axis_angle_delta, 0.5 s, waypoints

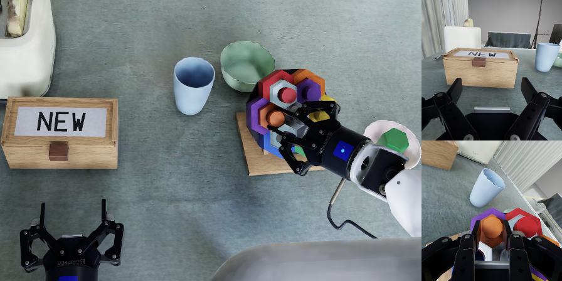R 476 -96 115, 73 59 -35, 67 -47 58, 33. L 351 255 80, 100 -1 -1, -1 -100 5, 88. Camera -24 178 845, 53 -17 -83, -11 -99 13

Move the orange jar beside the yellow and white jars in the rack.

right position: -1.2 0.0 1.4; rotation: -0.49 -0.66 0.57 0.1; gripper: 0.0
